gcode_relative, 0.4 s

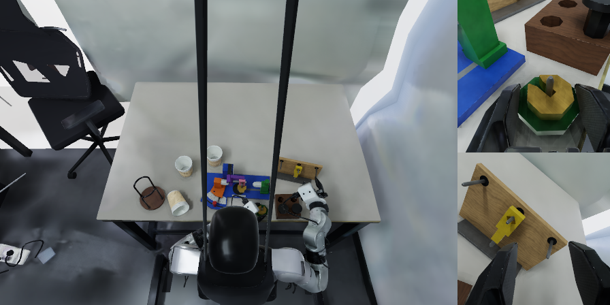R 300 -271 161, 96 1 -27, 17 -79 59, 39. L 235 -103 26, 48 -79 -39, -85 -52 -1, 47. Camera -117 3 1061, 51 3 -86, 3 -100 -2

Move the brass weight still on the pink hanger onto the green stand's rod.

T1 G91 G1 X-33.7 Y34.2 Z-10.2 A4.7 B4.8 C5.2 S42.4
T2 G91 G1 X-10.0 Y18.4 Z9.1 A-0.1 B-0.1 C0.0 S47.4
